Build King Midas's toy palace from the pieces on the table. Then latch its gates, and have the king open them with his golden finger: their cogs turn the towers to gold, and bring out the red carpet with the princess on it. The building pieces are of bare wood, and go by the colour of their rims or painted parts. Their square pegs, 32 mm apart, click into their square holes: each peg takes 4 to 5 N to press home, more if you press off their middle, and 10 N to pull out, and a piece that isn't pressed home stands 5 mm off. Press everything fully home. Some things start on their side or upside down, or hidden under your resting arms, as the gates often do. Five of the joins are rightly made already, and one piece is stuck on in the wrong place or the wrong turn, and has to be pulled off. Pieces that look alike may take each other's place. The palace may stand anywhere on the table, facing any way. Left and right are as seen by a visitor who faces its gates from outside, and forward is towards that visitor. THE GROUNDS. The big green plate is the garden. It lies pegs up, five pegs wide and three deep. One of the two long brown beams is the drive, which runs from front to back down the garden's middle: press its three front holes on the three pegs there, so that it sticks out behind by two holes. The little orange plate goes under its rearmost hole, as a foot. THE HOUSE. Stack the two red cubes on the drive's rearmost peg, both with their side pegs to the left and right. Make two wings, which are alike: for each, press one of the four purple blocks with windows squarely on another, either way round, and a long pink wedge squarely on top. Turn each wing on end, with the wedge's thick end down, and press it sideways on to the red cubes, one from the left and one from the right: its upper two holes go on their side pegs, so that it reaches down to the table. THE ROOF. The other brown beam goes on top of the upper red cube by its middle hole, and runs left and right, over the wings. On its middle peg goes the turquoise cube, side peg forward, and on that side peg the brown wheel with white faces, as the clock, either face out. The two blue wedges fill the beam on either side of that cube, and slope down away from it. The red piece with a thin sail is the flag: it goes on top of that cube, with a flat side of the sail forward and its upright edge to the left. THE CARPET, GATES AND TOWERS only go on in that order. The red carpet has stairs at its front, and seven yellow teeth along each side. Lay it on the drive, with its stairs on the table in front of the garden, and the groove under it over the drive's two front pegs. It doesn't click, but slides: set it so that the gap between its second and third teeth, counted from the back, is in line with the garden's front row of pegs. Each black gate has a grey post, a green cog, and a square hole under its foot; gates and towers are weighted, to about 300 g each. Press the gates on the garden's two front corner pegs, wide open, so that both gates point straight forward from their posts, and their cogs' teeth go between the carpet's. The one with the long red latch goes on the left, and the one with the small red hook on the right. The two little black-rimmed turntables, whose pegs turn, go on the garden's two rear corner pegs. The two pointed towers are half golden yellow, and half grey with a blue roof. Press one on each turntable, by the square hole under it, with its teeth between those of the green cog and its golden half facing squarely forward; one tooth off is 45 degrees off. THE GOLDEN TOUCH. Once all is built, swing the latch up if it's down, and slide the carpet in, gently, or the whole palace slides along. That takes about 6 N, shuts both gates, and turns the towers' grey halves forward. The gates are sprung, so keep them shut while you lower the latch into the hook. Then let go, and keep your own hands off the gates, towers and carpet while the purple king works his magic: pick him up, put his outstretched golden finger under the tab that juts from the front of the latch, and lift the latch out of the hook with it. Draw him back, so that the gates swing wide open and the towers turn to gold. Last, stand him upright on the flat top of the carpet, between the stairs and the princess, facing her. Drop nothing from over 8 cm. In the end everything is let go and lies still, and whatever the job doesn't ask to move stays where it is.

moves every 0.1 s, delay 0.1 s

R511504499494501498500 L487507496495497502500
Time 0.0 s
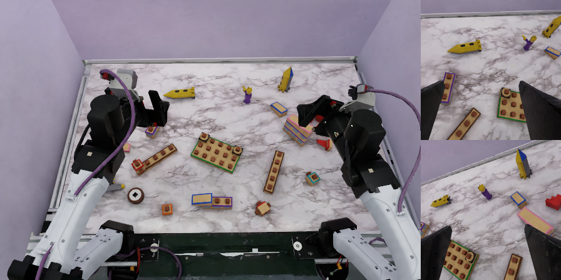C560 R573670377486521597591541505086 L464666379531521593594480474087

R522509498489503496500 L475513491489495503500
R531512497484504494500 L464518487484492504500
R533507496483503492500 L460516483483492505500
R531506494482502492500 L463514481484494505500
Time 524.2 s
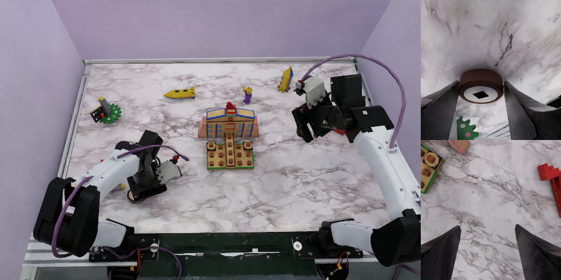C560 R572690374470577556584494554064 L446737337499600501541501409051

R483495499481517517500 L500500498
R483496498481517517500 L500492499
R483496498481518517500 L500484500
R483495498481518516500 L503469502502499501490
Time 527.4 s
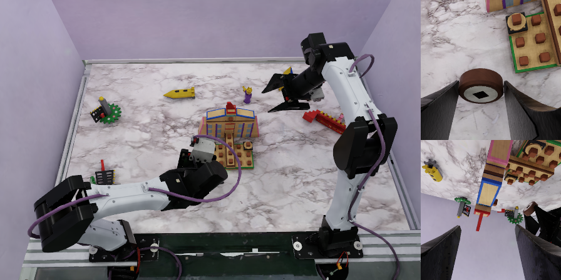C560 R548692397453588508519519404064 L492717357502548588598517489051

R479522498480515504500 L528477517519486467490
R476523494485509504500 L527476516518487466490
R477522491490504503500 L527475516518487465490
R480520491493502503500 L526475515517487465490
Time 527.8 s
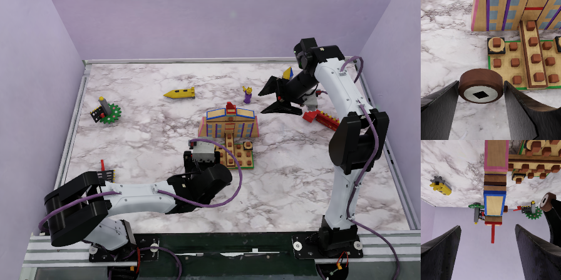C560 R544699398452588502503504400064 L499715360503535594600495498051

R485511493495500502500 L525475514516488465490
R488504494497499502500 L525474513515488464490
R490498494497499502500 L524474513514489464490
R491498492497498502500 L523475513514489463490
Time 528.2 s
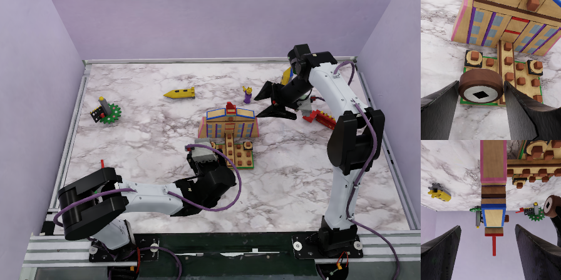C560 R542703398452588501501502400064 L506713363503524597596471504051

R491498491496498502500 L523475513513490463490
R491498490496498502500 L522475513513491462490
R491498490496498502500 L521475514512491462490
R491498490496498502500 L520474516512492461490
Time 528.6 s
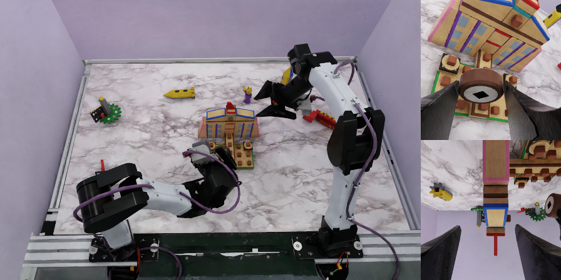C560 R542703399451587502501502400064 L511712366501515599585448507051

R491498489496498502500 L517474523512492462490
R491498489496497502500 L515472528512493463490
R492499490496498501500 L512470526511494468490
R494499492497498501500 L507471526509495473490
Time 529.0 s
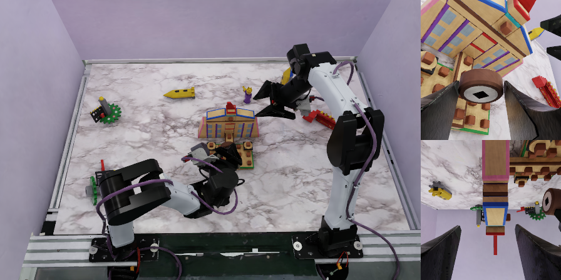C560 R541703399451587501501502400064 L516712370499509600571430507051

R495499492497498501500 L506473523508498478490
R495499492497498501500 L506476521507499482490
R495499492497498501500 L506480519506500485490
R495499492497498501500 L507482515505501487490
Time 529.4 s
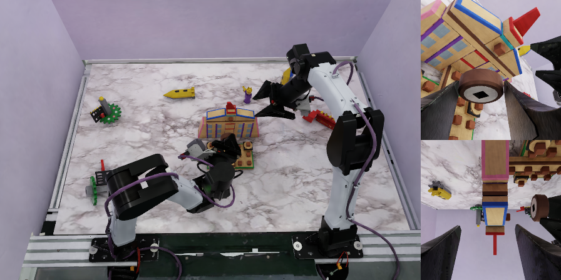C560 R541703399451587501501502400064 L515709375496505600561421506051

R495499492497498501500 L508482514505501488490
R496499493497498501500 L507483515504501489490
R497500493497499500500 L506484516504501489490
R499500495 L506484515504501489490
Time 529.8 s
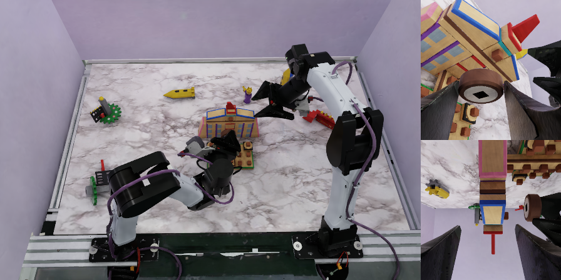C560 R540703398450587500502501400064 L515709378496504600558419505051

R500500497 L506485511504501490490
R500500497 L507486508504501491490
R500500498 L507485507504501491490
R500500498 L506484507504501491490
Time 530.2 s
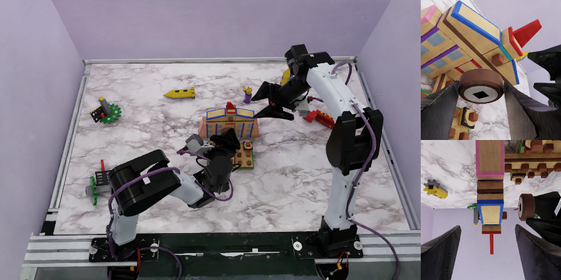C560 R540703397450587499502501400064 L515709380496504600557418505051

R500500498 L506484506504501491490
R500500498 L506484506504501491490
R501500498 L506484507504500492490
R501500498 L506484507504500492490
L506484507504500492490
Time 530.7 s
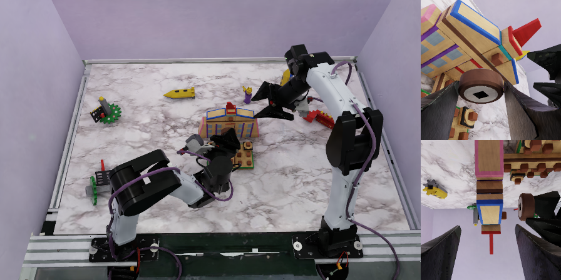C560 R540703397450587499502500400064 L516709380496504600557418505051

L505484506504500492490
L505485506504500492490
L504486505504500493490
L503489505503500494490
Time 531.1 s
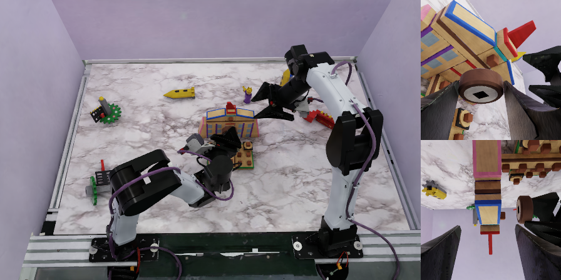C560 R540703397450587498502499400064 L516707380496502600555417504051

L503490505502500495490
L503490505502500495490
L502491505502500495490
L502491504502500495490
L502492504502500495490
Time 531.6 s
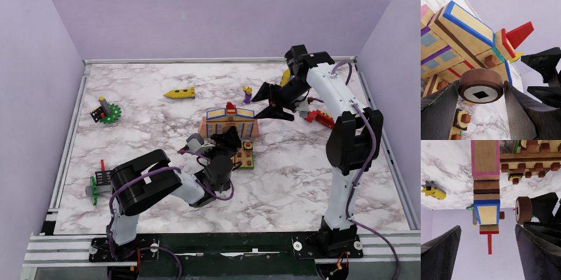C560 R540702396450587498502499400064 L516707380496502600554416504051

L502492504502501495490
L502492504502501495490
L502492504502500495490
L502492504502500495490
L502492503502500495490
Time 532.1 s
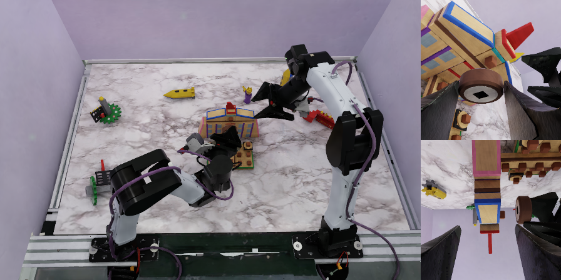C560 R540702397450587498502499400064 L516707380497502600554416504051

L502492503502500495490
L502492503502500496490
R496506500 L502492503502500496490
R492511500500500501500 L502492503502500496490
R488516500 L502492503502500496490
R486521500 L502492503502500496490
R485523500 L502492503502500496490
R486523501500501502500 L502493503502500496490
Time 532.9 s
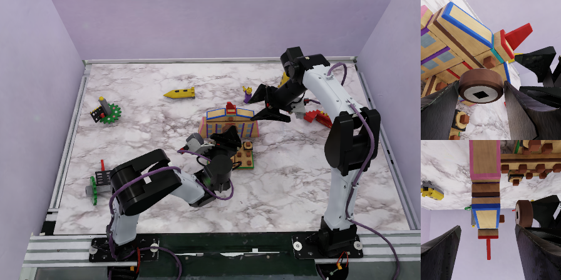C560 R537705396450587498503500400064 L516706381497501600553415503051

R487524502 L501496502
R489525502 L501498502
R489523503
R488523502
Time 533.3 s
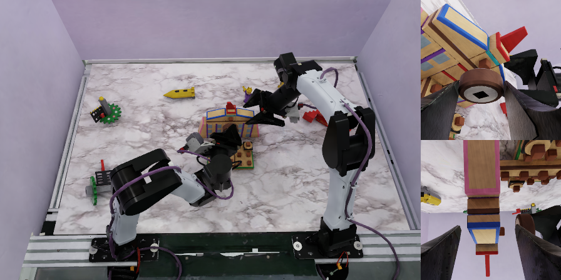C560 R533710396450586497503499400064 L517705381496500600551414502051

R488523501
R488523501
R492518501
R493517501
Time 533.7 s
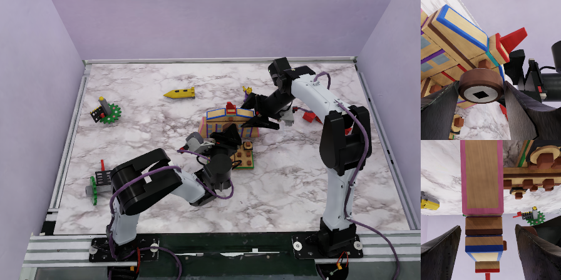C560 R530715396449586497504499400064 L517705381496500600551414502051

R494517500
R494517499
R495515498
R495515499
